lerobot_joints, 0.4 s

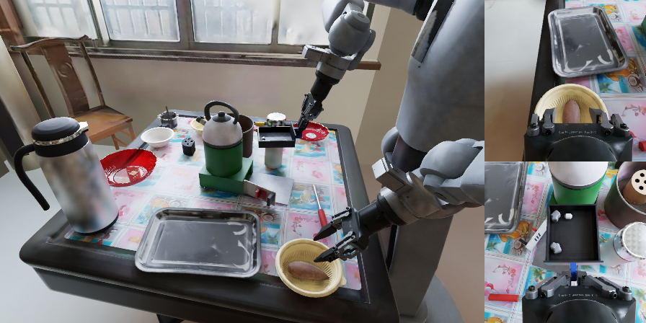R joints 32 53 -85 135 152 1 71, 328 -79 200, 32 6 -94, 19 -98 0, 9. L joints 143 9 -34 -142 -82 -20 -57, 266 273 106, 62 0 -79, 0 -100 0, 56. Camera 352 675 599, 16 -81 -57, -98 -20 0
{"right_j1.pos": 32.4, "right_j2.pos": 53.0, "right_j3.pos": -85.4, "right_j4.pos": 134.6, "right_j5.pos": 151.6, "right_j6.pos": 0.8, "right_j7.pos": 71.0, "right_grip.pos": 9, "left_j1.pos": 142.8, "left_j2.pos": 9.1, "left_j3.pos": -34.0, "left_j4.pos": -142.1, "left_j5.pos": -81.9, "left_j6.pos": -19.6, "left_j7.pos": -57.2, "left_grip.pos": 55}

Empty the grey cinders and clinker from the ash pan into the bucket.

{"right_j1.pos": 47.5, "right_j2.pos": 28.1, "right_j3.pos": -88.2, "right_j4.pos": 133.8, "right_j5.pos": 145.6, "right_j6.pos": -39.8, "right_j7.pos": 57.0, "right_grip.pos": 0, "left_j1.pos": 142.8, "left_j2.pos": 9.1, "left_j3.pos": -34.0, "left_j4.pos": -142.1, "left_j5.pos": -81.9, "left_j6.pos": -19.6, "left_j7.pos": -57.1, "left_grip.pos": 55}
